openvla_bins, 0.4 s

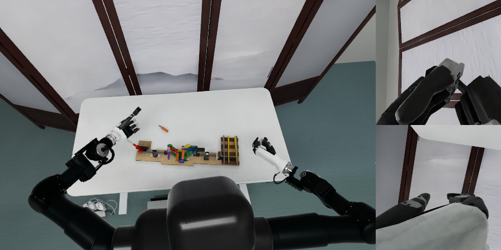R 335 61 1013, 12 -70 70, -98 3 20, 25, tips -18 140 185, -14 180 189, -25 143 149, -46 148 144, -68 151 138. L -240 -60 1036, 46 -89 -1, -13 -8 99, 39, tips 44 113 190, 44 189 193, 49 130 149, 69 135 140, 89 138 130. Camera 1143, 0 -47 -88

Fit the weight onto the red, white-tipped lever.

128 128 128 128 128 128 74 128 128 128 128 128 128 128 128 128 128 128 128 128 128 128 133 130 126 108 173 93 0 128 128 128 128 128 128 128 128 128 128 128 128 128 128 128
